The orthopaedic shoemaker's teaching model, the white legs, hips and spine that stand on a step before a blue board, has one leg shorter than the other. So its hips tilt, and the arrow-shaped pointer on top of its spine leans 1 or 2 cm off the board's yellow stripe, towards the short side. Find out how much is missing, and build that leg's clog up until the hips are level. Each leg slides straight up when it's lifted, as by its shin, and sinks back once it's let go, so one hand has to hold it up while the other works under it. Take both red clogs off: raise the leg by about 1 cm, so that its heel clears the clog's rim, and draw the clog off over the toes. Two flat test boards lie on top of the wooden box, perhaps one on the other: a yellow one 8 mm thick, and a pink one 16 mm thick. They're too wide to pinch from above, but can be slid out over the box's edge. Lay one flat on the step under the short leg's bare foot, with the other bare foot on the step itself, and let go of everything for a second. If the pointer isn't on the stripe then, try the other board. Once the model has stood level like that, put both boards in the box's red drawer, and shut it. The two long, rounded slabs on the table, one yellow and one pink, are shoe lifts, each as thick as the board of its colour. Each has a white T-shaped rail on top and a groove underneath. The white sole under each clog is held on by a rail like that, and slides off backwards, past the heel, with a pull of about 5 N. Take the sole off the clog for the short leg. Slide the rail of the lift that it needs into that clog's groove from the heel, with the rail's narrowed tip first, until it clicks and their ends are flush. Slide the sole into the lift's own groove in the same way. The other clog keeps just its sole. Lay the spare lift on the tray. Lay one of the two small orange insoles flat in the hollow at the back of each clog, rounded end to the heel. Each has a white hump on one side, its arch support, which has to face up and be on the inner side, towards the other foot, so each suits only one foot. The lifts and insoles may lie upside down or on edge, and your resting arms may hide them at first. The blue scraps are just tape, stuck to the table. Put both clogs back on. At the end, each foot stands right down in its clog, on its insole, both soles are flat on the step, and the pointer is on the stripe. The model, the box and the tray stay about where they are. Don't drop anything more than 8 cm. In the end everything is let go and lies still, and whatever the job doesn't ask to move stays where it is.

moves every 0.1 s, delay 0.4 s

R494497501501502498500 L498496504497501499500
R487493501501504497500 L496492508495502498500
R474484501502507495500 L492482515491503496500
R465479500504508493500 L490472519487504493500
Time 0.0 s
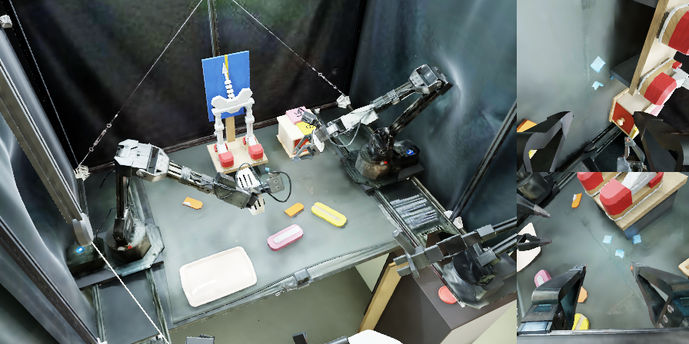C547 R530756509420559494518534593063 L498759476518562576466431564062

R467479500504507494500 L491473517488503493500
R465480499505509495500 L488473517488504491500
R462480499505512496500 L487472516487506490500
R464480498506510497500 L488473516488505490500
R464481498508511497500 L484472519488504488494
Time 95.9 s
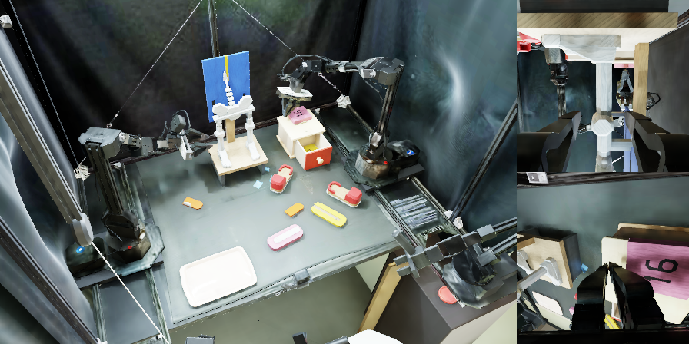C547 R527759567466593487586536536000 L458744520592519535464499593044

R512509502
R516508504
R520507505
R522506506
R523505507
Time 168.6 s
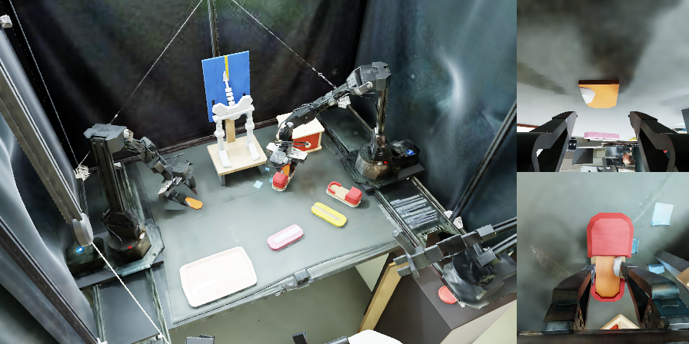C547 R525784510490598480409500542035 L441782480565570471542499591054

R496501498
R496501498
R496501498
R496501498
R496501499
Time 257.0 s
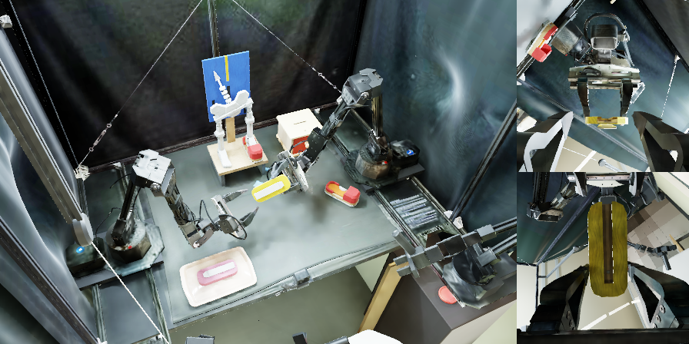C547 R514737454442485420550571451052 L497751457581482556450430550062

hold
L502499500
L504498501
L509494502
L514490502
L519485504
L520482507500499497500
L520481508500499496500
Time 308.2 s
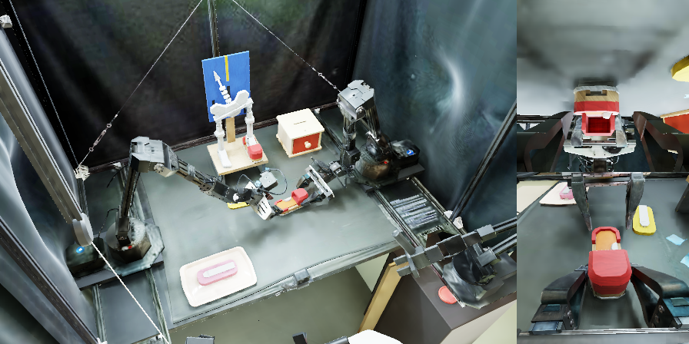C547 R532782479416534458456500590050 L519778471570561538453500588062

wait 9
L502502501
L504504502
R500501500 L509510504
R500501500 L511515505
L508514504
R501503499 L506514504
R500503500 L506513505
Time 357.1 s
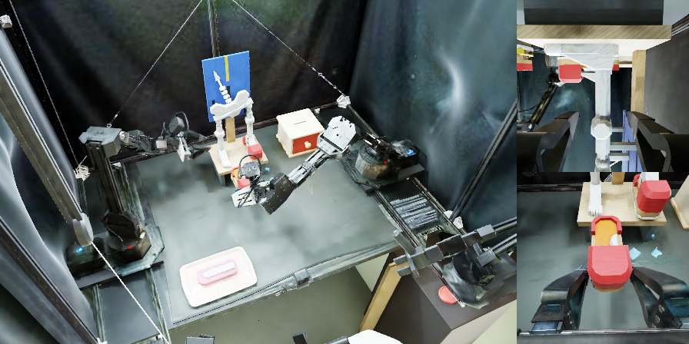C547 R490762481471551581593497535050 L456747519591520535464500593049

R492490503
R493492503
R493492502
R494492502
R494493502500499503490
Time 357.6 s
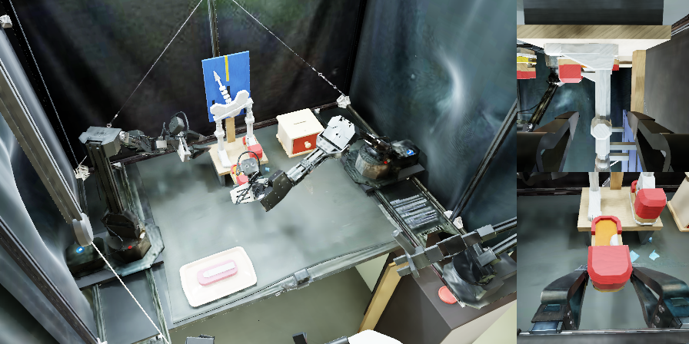C547 R489760482472551582594497534050 L456747519591520535464500593049

R493493502
R495494501
R496494501
R498496501
R499497499
R500497499
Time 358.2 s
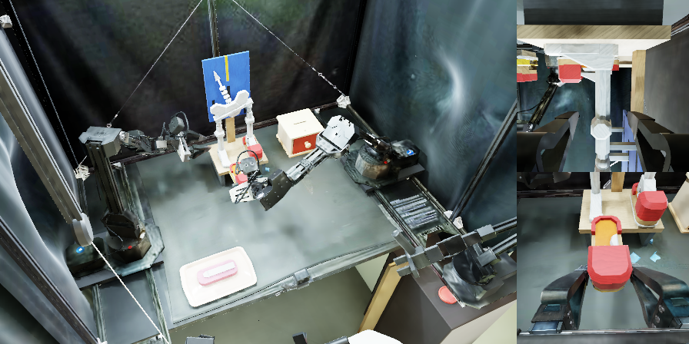C547 R488759483472550582594497534050 L456747519591520535464500593049

R500498499
R500498499
hold
hold
L503501501
L506502503
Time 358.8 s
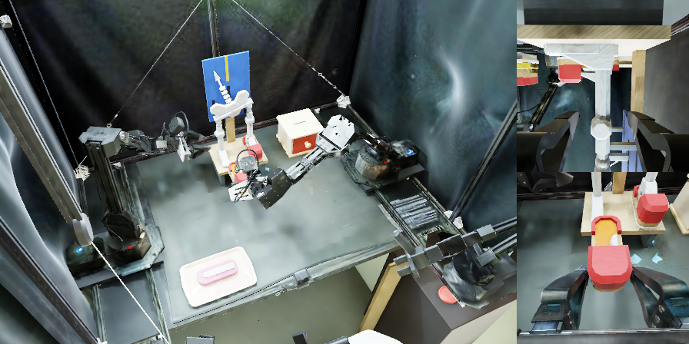C547 R487758483471550582594499534050 L456747519591520535464500593050

L515504505
L521506506
L519505504
L516505503500501500495
L514504504500501500495
L514504504
L512503503
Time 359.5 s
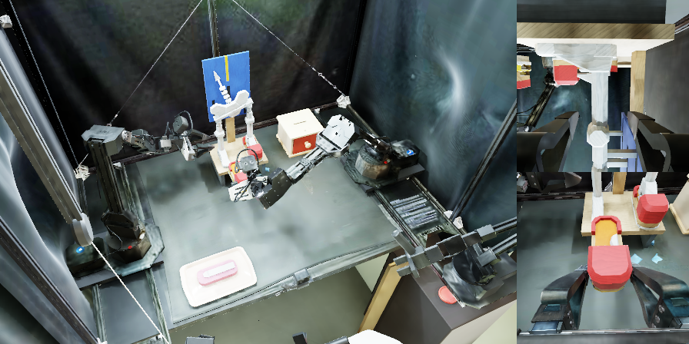C547 R487758483471550582594499534050 L460747522591520536463500593050

L511503502
L508503500
L509502501
L510502501
L510502501
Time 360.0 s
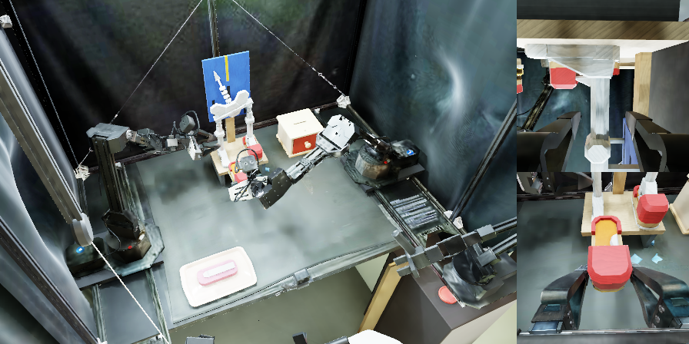C547 R487758483471550582594499534050 L465749524591520536463500593045

L507502500
L504502499
L503501499
L503501499
L503501498
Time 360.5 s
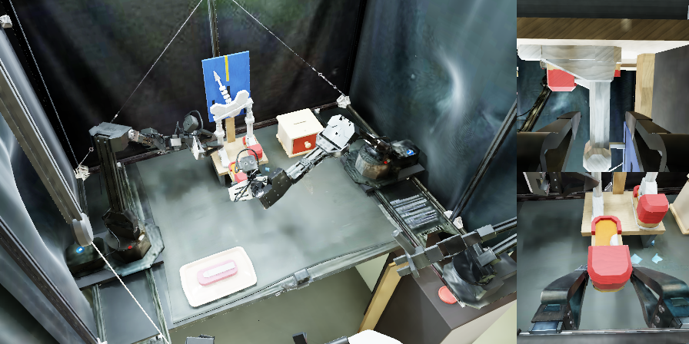C547 R487758483471550582594499534050 L468749525591520536463500593045

L503501498
L502500499500501500460
L502500499500500500460
L501500499500500500470
L499500501500500500483
L500500500500500500483
L499501500500500500483
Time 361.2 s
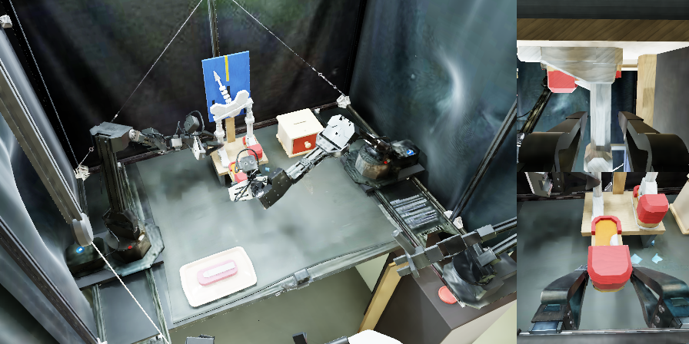C547 R487758483471550582594499534050 L468749524591520535464500593025

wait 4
L499495500
L500490500
L500479500
L500467500
L500459500
L500455500
L500462500
L500469500
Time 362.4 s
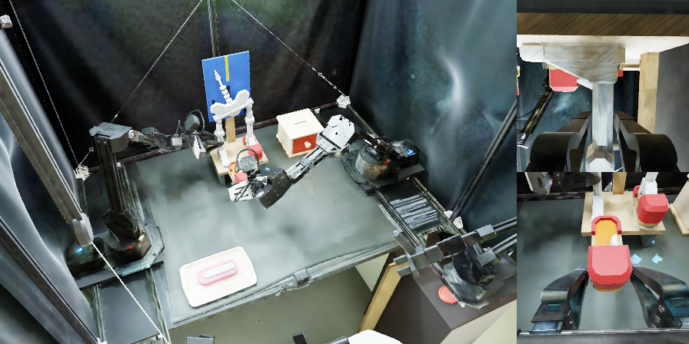C547 R487758483471550582594499534050 L469748524591521534465501594019

L500478500
L500483500
L500487500
L500488500
L500489500
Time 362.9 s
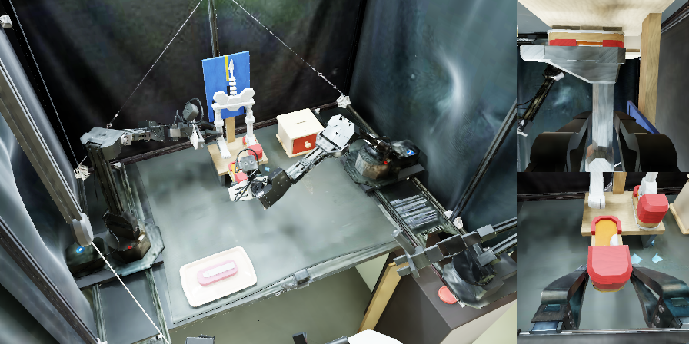C547 R487758483471550582594499534050 L469737524591522534465501594019

L500488500
L500490500
L500494500
L499496500
hold
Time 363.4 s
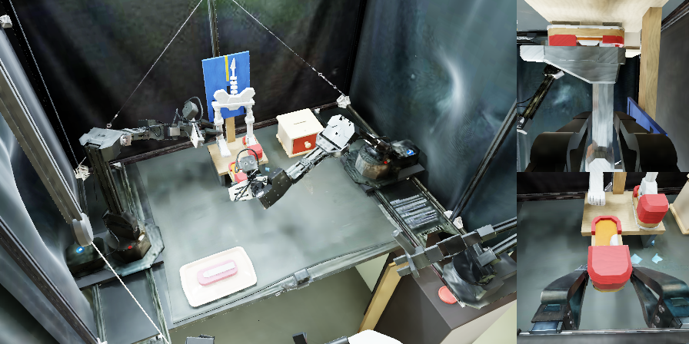C547 R487758483471550582594499534050 L469735524591521534465501594019

hold
hold
hold
hold
R499500502
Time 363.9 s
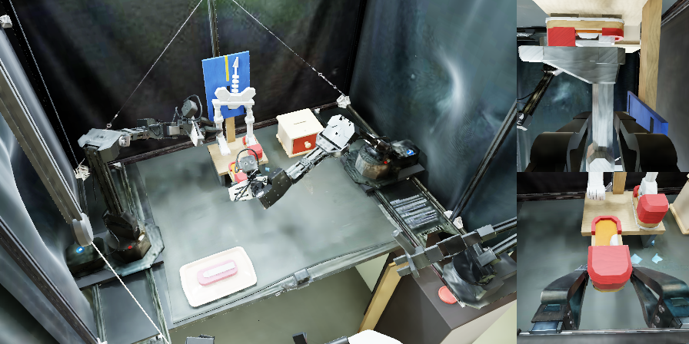C547 R487758483471550581594499535050 L469733524591520535464500593019

R498501503
R496500505
R494500507
R494500509500501500490
R493500510
R493499510
R493500509
R492499509
R492500509
R493500509500501500490
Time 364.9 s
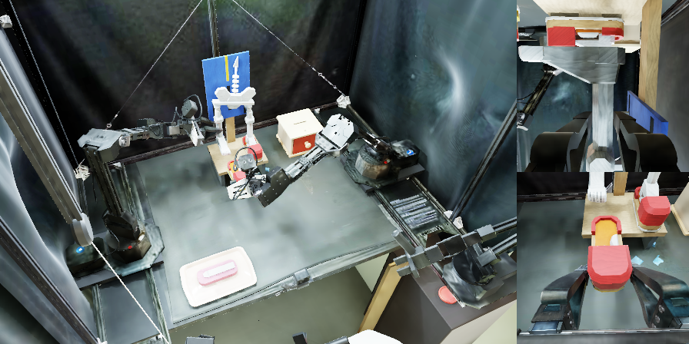C547 R486758485471550581594499534050 L469733524591520535464500593019

R493500509
R493501509
R493501508 L500502500
R493502509
R492502509
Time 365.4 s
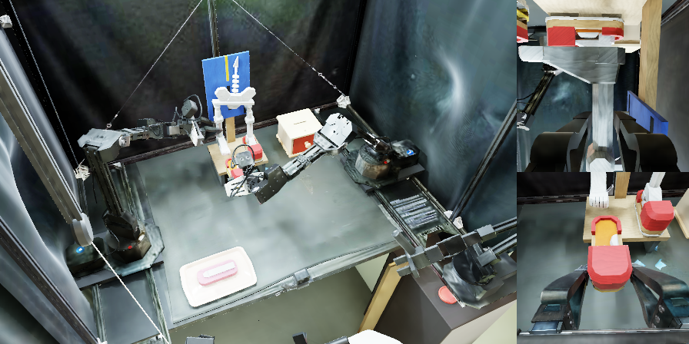C547 R484757487471550581594499534050 L469733524591520535464500593019

R493503509
R493503509
R493504509
R493504509
R493504510
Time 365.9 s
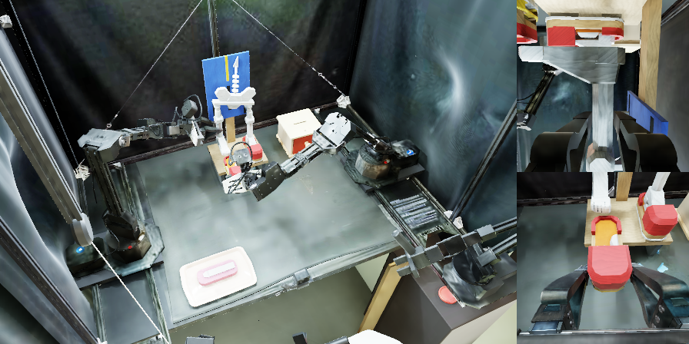C547 R482757490471551581594499534050 L469733524591520535464500593019

R493505510
R493505509
R494505509
R493505509
R493506509
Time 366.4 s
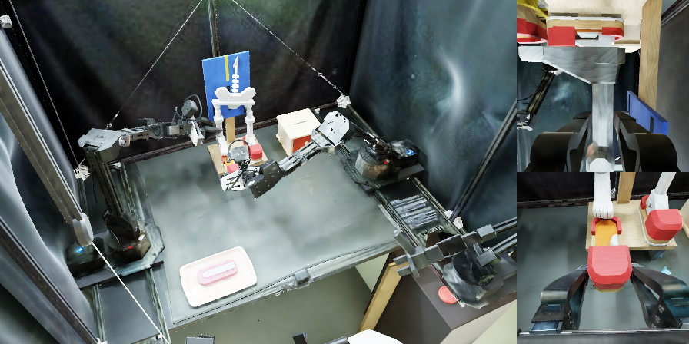C547 R480757492471551581594500534050 L469733524591520535464500593019

R493506510
R493507510
R494507510
R493507510
R493508510
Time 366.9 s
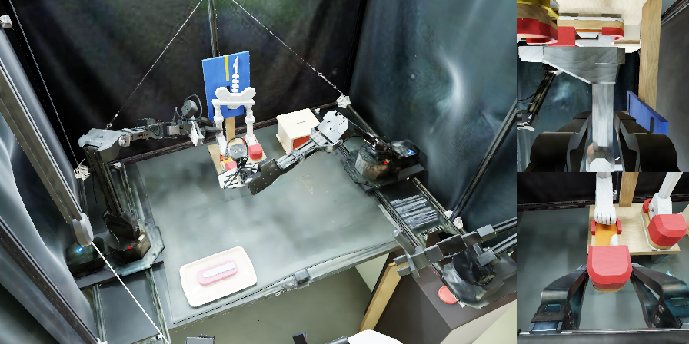C547 R478756495471551581594500534050 L469733524591520535464500593019

R494508509
R495509510
R495509510
R495510509
R496511511
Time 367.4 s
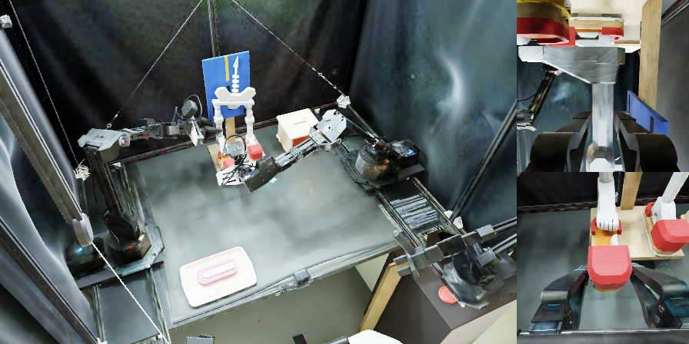C547 R477756497471551581594500534050 L469733524591520535464500593019

R496512511
R497512510
R498512509
R498513508
R499513507
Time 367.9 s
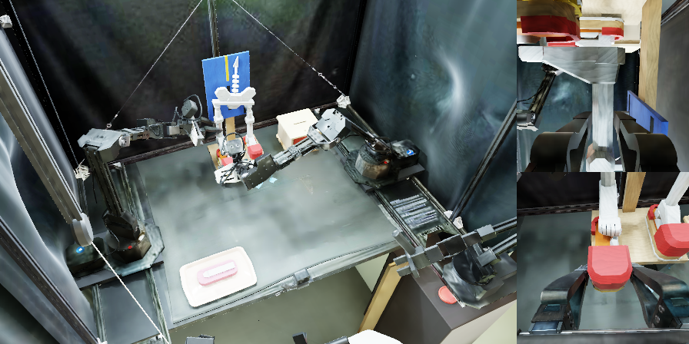C547 R475756500470551581594501534050 L469733524591520535464500593019

R499513507
R500512506
R500513505
R500511505
R500511505
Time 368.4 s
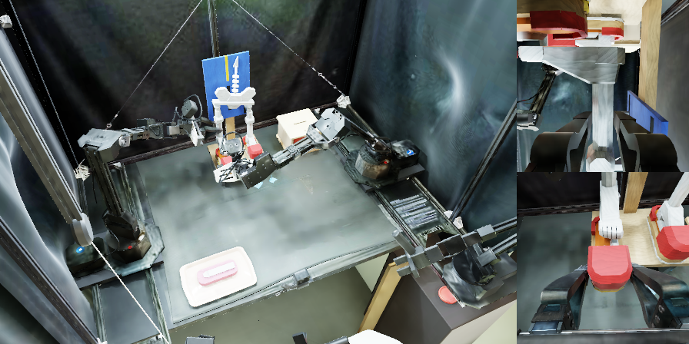C547 R474757501470551581594501534050 L469733524591520535464500593019

R500510505
R500507503
R500505501
R500502500
hold
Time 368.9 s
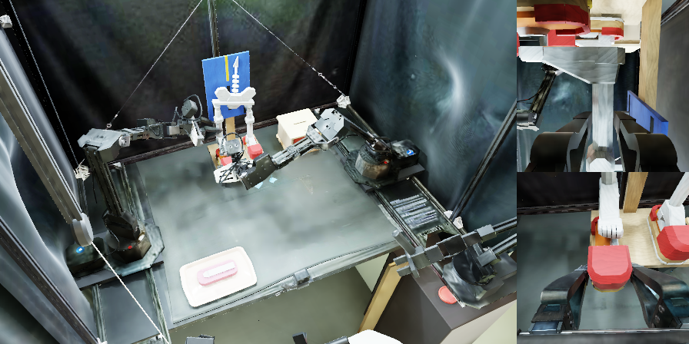C547 R474759502471551581594500534050 L469733524591520535464500593019

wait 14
L500503499
R500500499 L500505499
R501501501 L500511498
R501501502 L499518498
R501500502 L498517498499499501514
R502501502 L497514498499499500513
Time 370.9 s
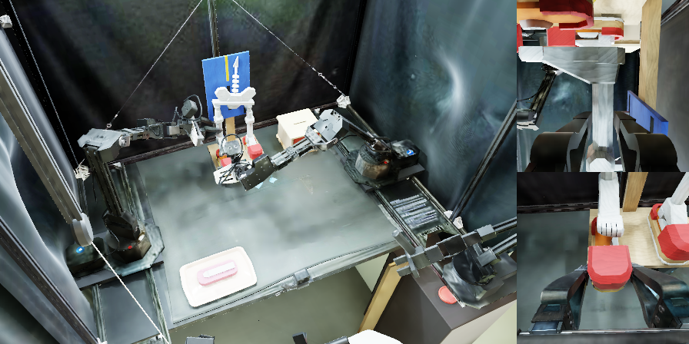C547 R474760503472550582594499534050 L469733524592520535464500593019

R502501501 L492509495498499500524
R502500501 L486505494497499500515
R502500501 L481504495498498501508
R502500502 L480499496
R501499501 L483498495498497500500
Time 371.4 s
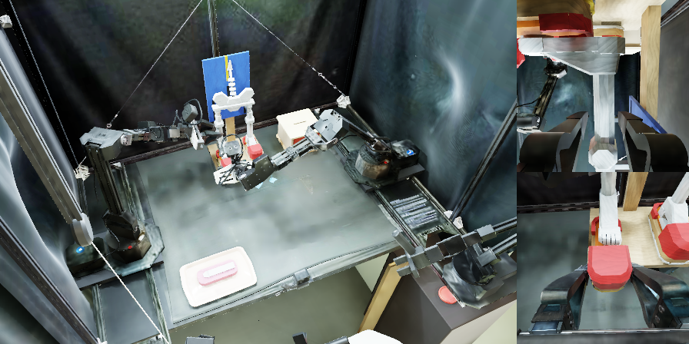C547 R474760503471551581594499534050 L469736523592519534466498594033

R501499502 L486498495498498499500
R501499502 L487499496
L490499498
L490499498
L490499497
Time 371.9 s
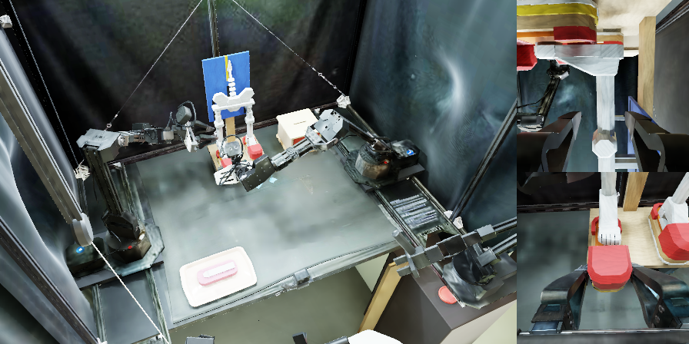C547 R474761503471550582594499534050 L463737521592520534466498594044

L488500497498498500500
L491500498498498500500
L494500499498498500500
L496501499498498500500
L496502500498497500500
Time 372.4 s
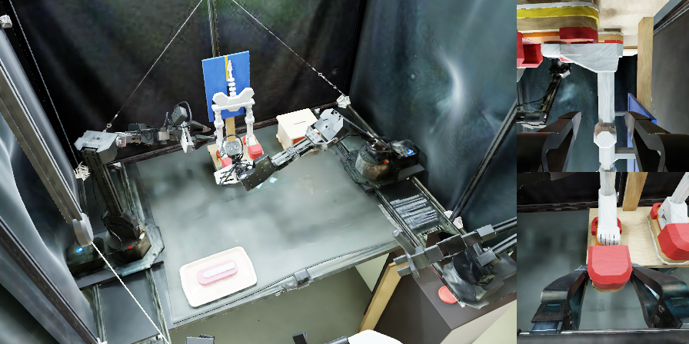C547 R475761503471550581594499534050 L460736520592520534466498594044

L496501500498497500500
L496501500498497499500
L497501501
L498501501
hold
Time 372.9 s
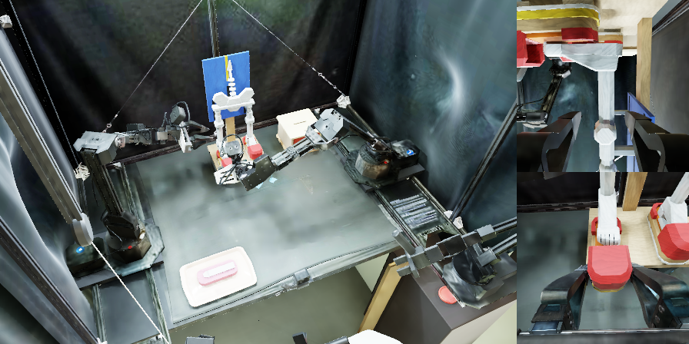C547 R475761503471551581594499534050 L459736519592520534466498594044

hold
hold
hold
R500500503500501500490
R501500506
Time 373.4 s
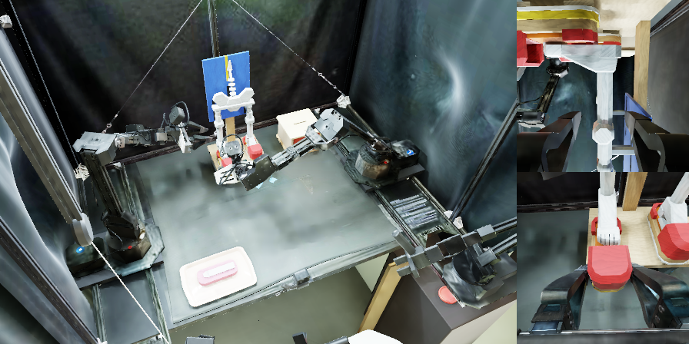C547 R475761503471551581594499534050 L458736520591520535464500593044

R499500508
R497500509
R496500508
R496500509
R495500510
R495500509
R495500510
R495500510
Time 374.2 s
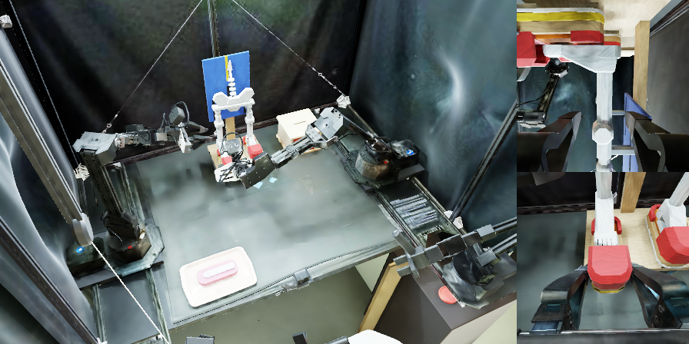C547 R475760505472551582595499533050 L458736520591520536464500593044

R495500509
R494500510
R494500514
R494500515
R493500515
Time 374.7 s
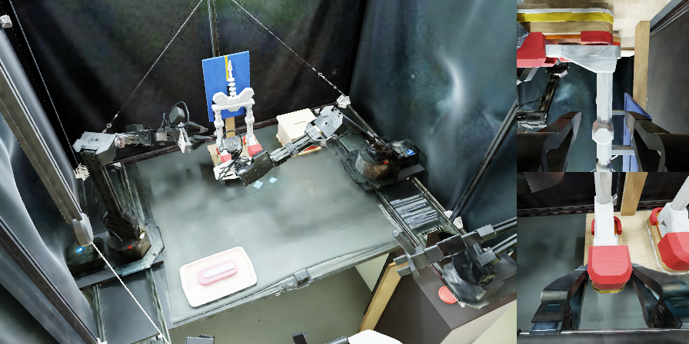C547 R474760508472551581595499533050 L458736520591520536464500593044

R494500512
R495499509
R495502509
R495501509
R495502506
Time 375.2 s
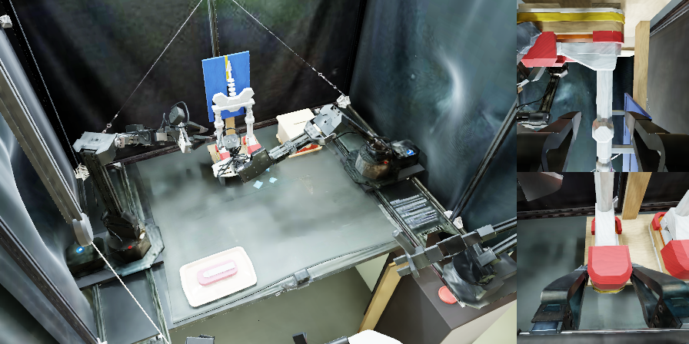C547 R473761511472551581595500533050 L458736520591520536464500593044

R497501505
R497501503
R497502502
R497502503
R497501503
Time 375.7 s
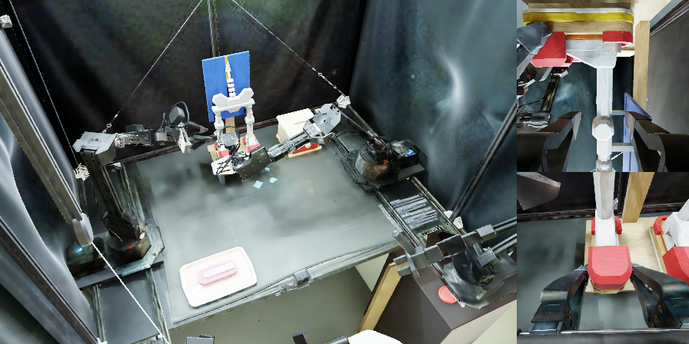C547 R472761513472551581595500532050 L458736520591520536464500593044

R498501501
R498501501
R498501500
R498500501
R499502501
hold
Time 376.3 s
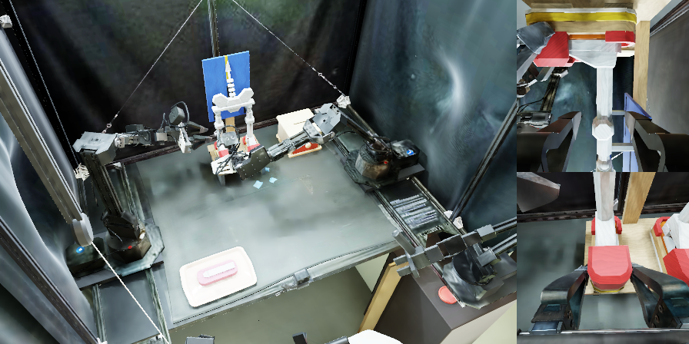C547 R471761514472551581595499533050 L458736520591520536464500593044

R499502500
hold
R499502499
R499503500
R499504499
R499504499
R499504499 L496498498
R500504498 L492498496
R500504498 L485494494
R500504499 L481493492
R500504499500500500514 L482493492
R500504499500500500508 L485495494
R500503499500500500510 L493497495
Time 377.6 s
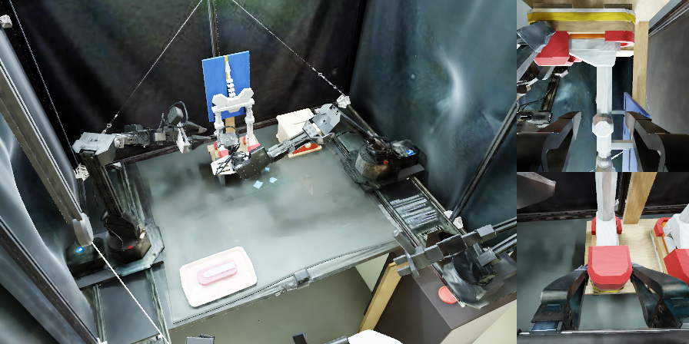C547 R471761514472551582594499533050 L456736519591520536464500593044

R502504495 L498499497
R502504493 L500500498
R502503493
R501502494
R501502495
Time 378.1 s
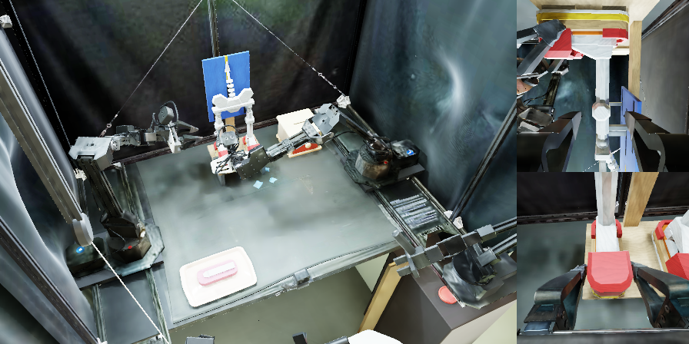C547 R471761516472550582595499533060 L450733517591520536463499593044

R503500491
R504497490
R508492481
R511487474
R516482469
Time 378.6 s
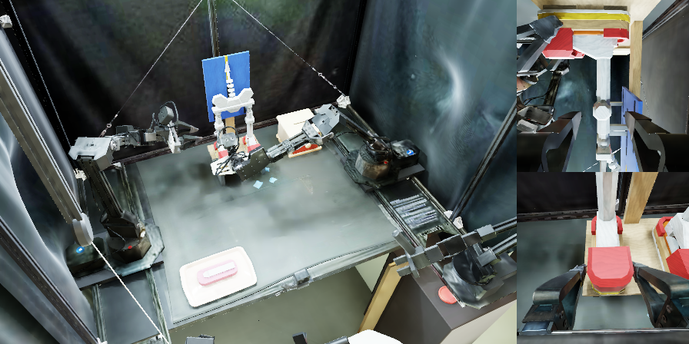C547 R471762514472550582594499533061 L450733517591520536464499593044

R518480470
R515479477
R514477484498501503500
R513479489498501502500
R512481491
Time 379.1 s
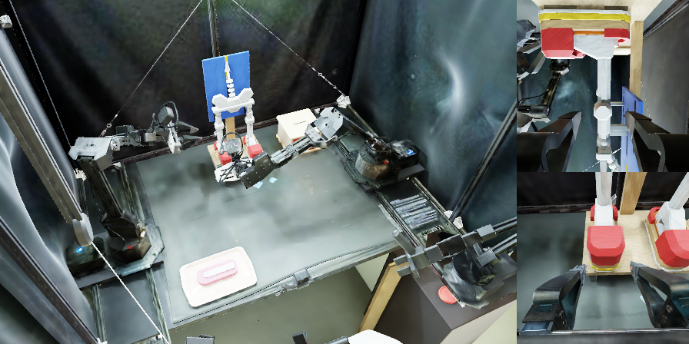C547 R476760505473550582594497533061 L450733517591520536464500593044

R511483492
R509485493
R508487495
R506487496
R507486496
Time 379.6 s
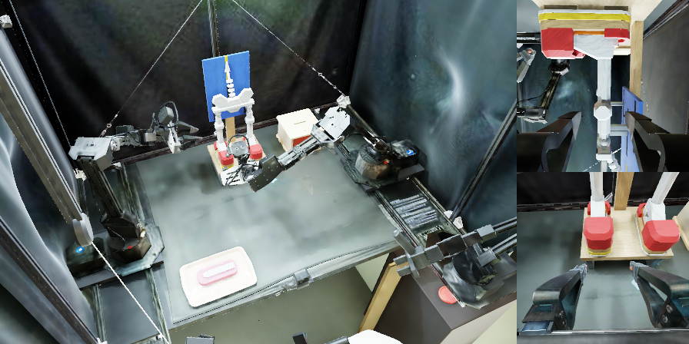C547 R481756497473551582594498533061 L450733517591520536464500593044

R507487496
R506486497
R504489498
R503490500
R502491501
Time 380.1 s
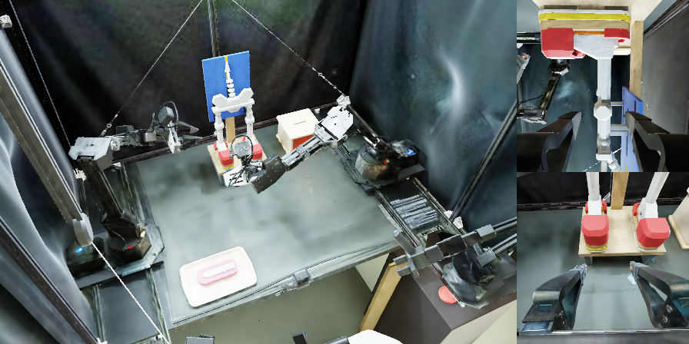C547 R484754495473551582594497533061 L450733517591520536464500593044

R501491501
R501492501
R501492501
R501493501
R501496501
R500498501
